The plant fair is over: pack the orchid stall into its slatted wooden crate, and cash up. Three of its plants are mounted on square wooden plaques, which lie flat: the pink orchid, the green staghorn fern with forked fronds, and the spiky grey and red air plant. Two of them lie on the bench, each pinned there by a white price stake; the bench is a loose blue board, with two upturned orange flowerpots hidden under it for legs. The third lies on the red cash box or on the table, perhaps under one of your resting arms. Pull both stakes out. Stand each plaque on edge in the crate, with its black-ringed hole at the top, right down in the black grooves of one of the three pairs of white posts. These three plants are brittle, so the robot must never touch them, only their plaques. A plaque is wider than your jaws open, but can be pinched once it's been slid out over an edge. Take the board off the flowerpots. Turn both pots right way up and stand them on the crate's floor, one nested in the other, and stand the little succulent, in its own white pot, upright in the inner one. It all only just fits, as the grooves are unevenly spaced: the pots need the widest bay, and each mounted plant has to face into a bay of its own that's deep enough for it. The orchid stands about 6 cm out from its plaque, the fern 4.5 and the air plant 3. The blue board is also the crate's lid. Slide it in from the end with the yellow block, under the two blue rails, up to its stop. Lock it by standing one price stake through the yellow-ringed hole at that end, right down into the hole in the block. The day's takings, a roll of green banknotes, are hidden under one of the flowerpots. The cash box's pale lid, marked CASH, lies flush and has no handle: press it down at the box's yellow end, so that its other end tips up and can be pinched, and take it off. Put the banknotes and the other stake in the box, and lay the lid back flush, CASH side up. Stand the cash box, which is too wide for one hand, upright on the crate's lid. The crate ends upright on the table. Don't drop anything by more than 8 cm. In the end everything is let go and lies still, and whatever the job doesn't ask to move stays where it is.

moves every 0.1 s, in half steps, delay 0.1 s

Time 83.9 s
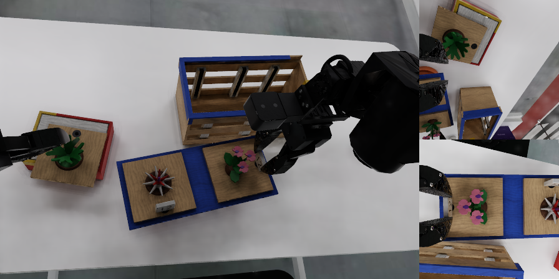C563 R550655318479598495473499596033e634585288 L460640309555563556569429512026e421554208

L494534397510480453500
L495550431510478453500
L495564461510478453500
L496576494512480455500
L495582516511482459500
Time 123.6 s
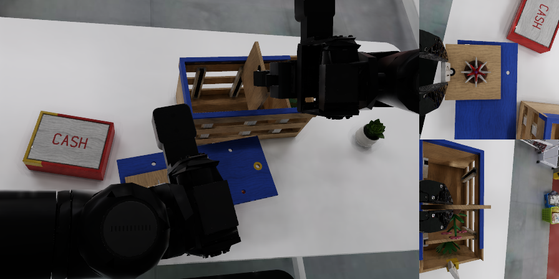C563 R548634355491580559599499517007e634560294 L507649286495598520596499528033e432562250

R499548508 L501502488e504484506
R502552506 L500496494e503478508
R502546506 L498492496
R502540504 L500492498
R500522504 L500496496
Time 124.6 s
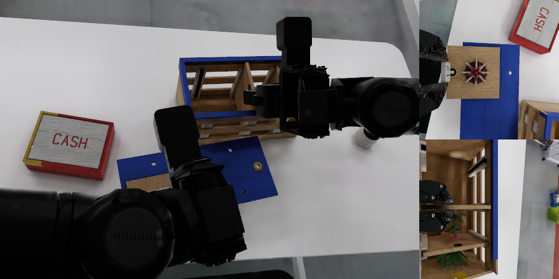C563 R548652355492581558599498516007e630568294 L507646284495598520596499528033e432557251

R500514504 L500490498
R500514504 L500490498
R500510504 L500490500e502478502
R500504504 L500494500e504480504
R500502504
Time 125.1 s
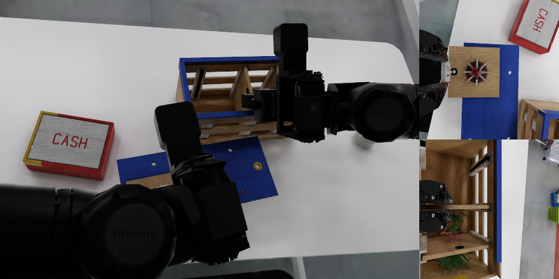C563 R548655355492581558599498516007e630569294 L508644284495598520596499528033e432554251

R502502504
hold
hold
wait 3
R500500500500500500514 L484490479510500503490
R500500500500500500509 L467480459520500506490
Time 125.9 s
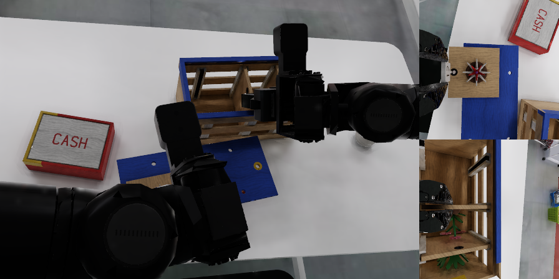C563 R548655356492581559599499516008e631569294 L506643283494597523596500528033e431555247

R503474490500500500507 L452482448527498508490
R501442486 L442486449531496511490
R499404486501500512514 L436504449531496511490
R497380490500500522513 L433516461533498511490
R496384474497502538510 L426536476533496513490
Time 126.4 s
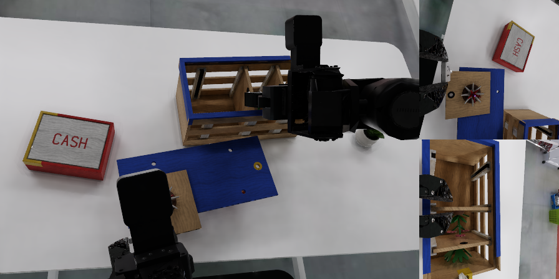C563 R549644351488581557599503516021e636566292 L493639276486585550596499528033e423562227

R490402447496502552505e601512446 L425548490531492511490
R495446413494502554500e604544430 L424556498529494512490
R493480389494502552500 L427556504527494512490
R492500375492502548500 L435554507525496512490
R494504373492500546500 L443552509525500512490
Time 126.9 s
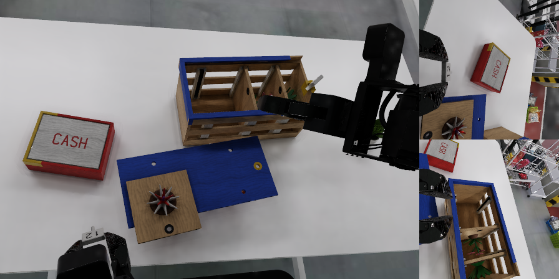C563 R546628329451568554585551513028e660571275 L474649278475561575594498533033e423570208

R494510371493500544500 L451550508525502512490e511542561
R496512373493502544500 L453544510525502512490e514552529
R494518373490500547500e544546407 L451538512523500510490
R498526377488500549500e536544407 L457536515523500510490
R499554408488504549500 L461532513521500508490
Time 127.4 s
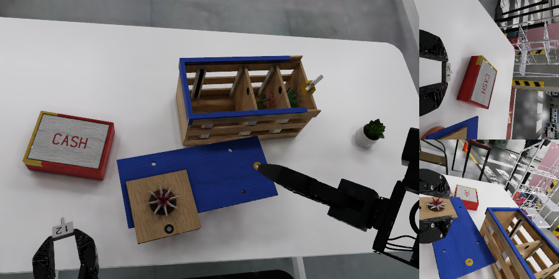C563 R543630301427546551558581510028e672581257 L462659281470542586594499533033e425579221

R497576434488504549500 L465530511519500508490
R501592468491502541500 L469530510515500507490
R500590496493502534500 L475530508514500505490
R499578514496502528500 L486528505510500503490
R497568516496500526500 L492530501
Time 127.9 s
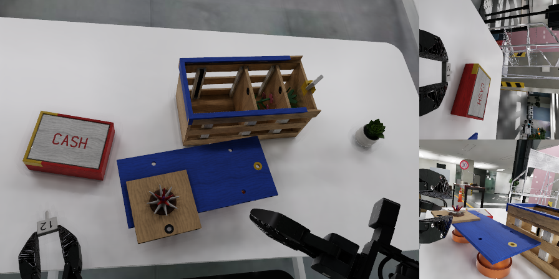C563 R542650290415515550518598502028e669595248 L454667284468528591594499534033e430591220

R496558520498502522500 L496526502
R496554520498502520500e466546495 L498522502e510522477
R484538521499500516500e466540497 L498520500e507518468
R480530528499502510500 L490518495
R476508524502502506500 L492512499
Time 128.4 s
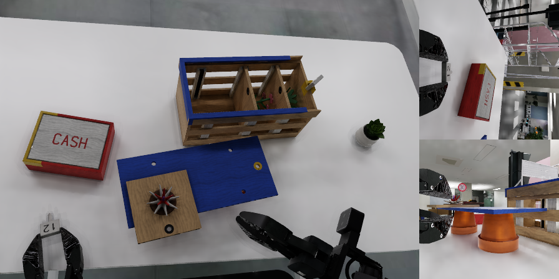C563 R539662294413501550501600499028e661604248 L454673284468527591594498533033e432596217

R480500518 L500510500
R489496513 L498504500e503508482
R497498510 Le501504482
R499496510 L492500497
R499496510
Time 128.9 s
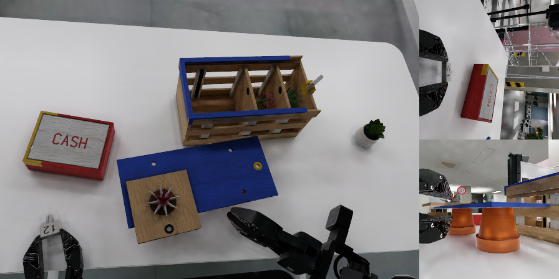C563 R537663295413501550500600499028e658607249 L454674284469527591594498533033e433597215

R499496510
R499494510
R500496506
hold
hold
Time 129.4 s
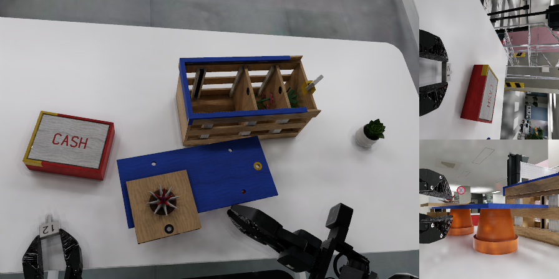C563 R537662296414500550500600500028e658607249 L454674284469527591594498533033e433597215

hold
L500498500502500502517
L500498500502500502517
L516476477502504504492
L526454456501504508485e483474459
L536466449504512526486e492488453
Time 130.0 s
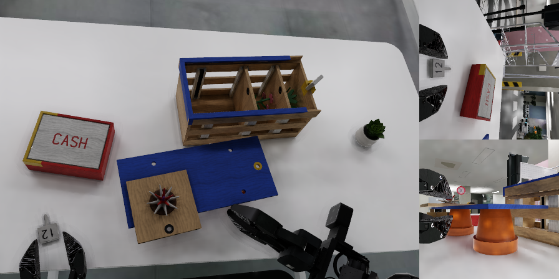C563 R537662296414500550500600500028e658607249 L456670280469525592595502531034e432596212

L546480452506520545493
L552490454506522553500
L550490454508522551500
L550488454508522551500
L550488454508522553500
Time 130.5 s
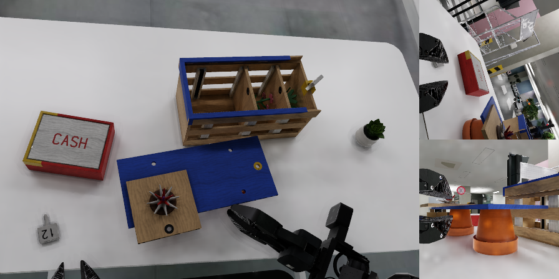C563 R537662296414500550500600500028e658607249 L468666269481509598590541514028e432596201

L551488464508522551500
L550488474508522551500
L551486494508524551500
L552486506508526551500e502492478
L549484518508524551500e500490478
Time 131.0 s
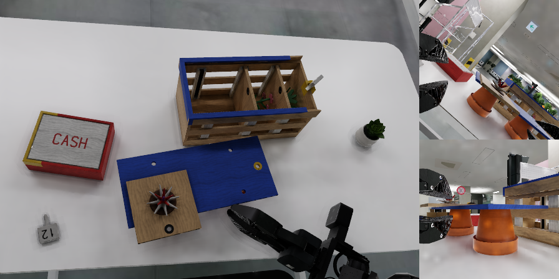C563 R537662296414500550500600500028e658607249 L484664264506497600558582499028e433595196

L542486523510522553500
L548484526510524549500
L544484526508522547500
L540486521507520541500
L535486517507518535500
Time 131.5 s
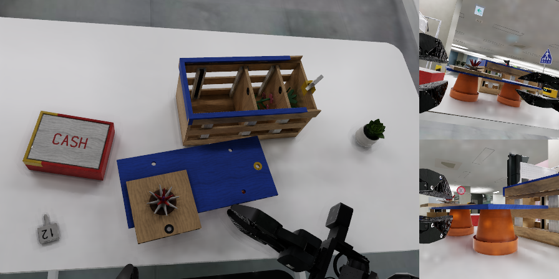C563 R537662296414500550500600500028e658607249 L495662270527499596515599497028e432593195

L530488524506512527500e500500498
L528490532505508516500e504506498
L518492530506504506500
L510494525
L507494515
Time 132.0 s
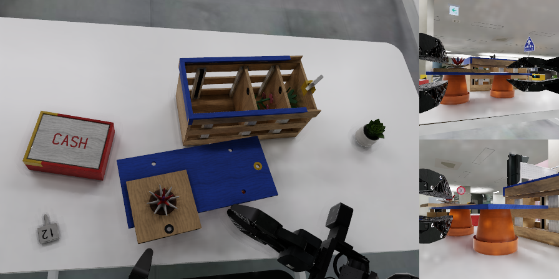C563 R537662296414500550500600500028e658607249 L500661276533501594501600498028e432594195

L504494506
L504494500
L504494500
L502496500
L502496500
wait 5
L505500514
L510500525
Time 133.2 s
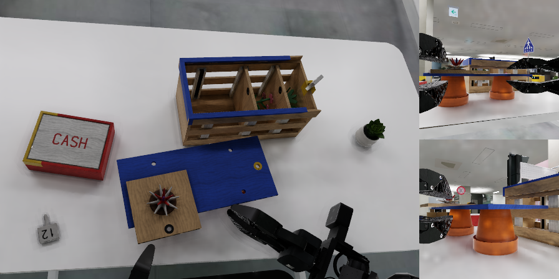C563 R537662296414500550500600500028e658607249 L501660278533500594501600499028e433594196

L508496527
L505498514
L505498512
L505500514
L505498516
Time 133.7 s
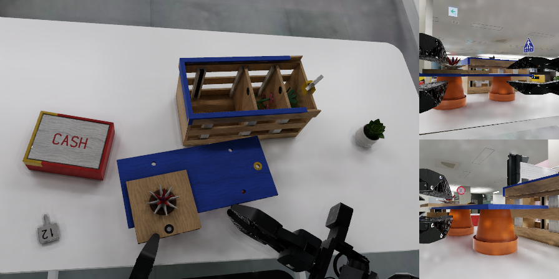C563 R537662296414500550500600500028e658607249 L502660282533500594501600500028e434596197

L505498514500500502500
L505500514
L505498512
L503498508500500500472
L500500504498500500472
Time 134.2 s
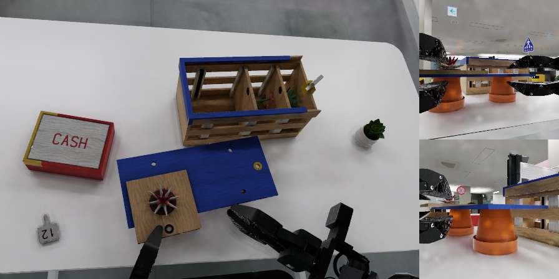C563 R537662296414500550500600500028e658607249 L503660285533500594500600500019e434597198

L500500502500500500481
L500500500500500500494
L498500500500500500493
L500500500500500500493
hold
R490500505 L500474502498498498493
R481500513 L500448504
R477500514 L504434520493494485493
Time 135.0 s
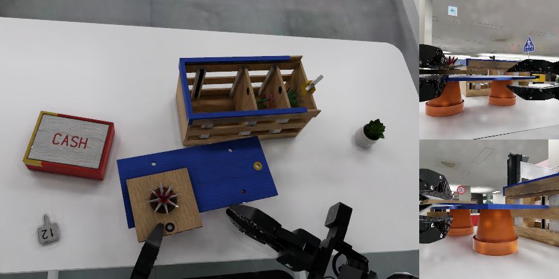C563 R535662297414500550500600500028e657607250 L504656286533501594501600499007e433595198

R481500513 L507434537488490475493
R485502509 L510422549486486469493
R489502507 L510416555483486465493
R492502505 L515402565481484458493
R490500503 L516392576482480454493
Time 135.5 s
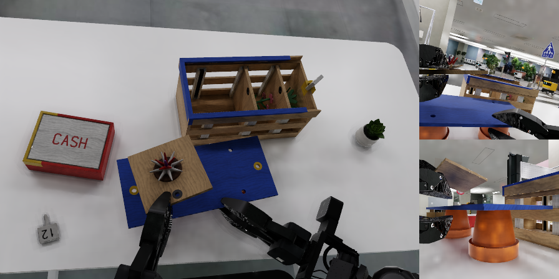C563 R532662299414500551500600500028e654609251 L505639297523508597527595486007e430591201

R490500505 L520390578482480452493
R492502505 L522392578480480450493
R492502505 L524408578480480450493e579618516
R490502503 L528416578480480450493e623650540
R492502503498500500472 L528448576476478450493
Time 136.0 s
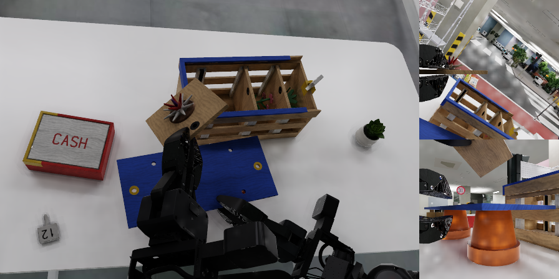C563 R529662300414500550500600500028e653610252 L510619315511524596566571475007e440605206

R496502504498500500472 L536454579478480450493
R498500502500500500480 L538476575480482450493
R498500502500500500495 L522480546488488473493
R498500500500500500495 L519498540480486476493e515476614
R498498500500500500495 L516498551472478472493e525466638
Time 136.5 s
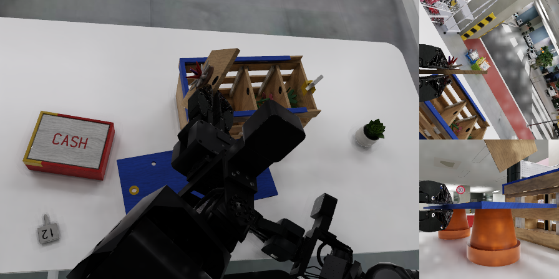C563 R529662301414501551501600499006e653610252 L519613330509537592589539476007e472626226

L521492568463472459493e568466650
L520484572458464452493e465410666
L518480572452458452493e375330681
L499496564441448459493e334248689
L463524557432436474493e358200675
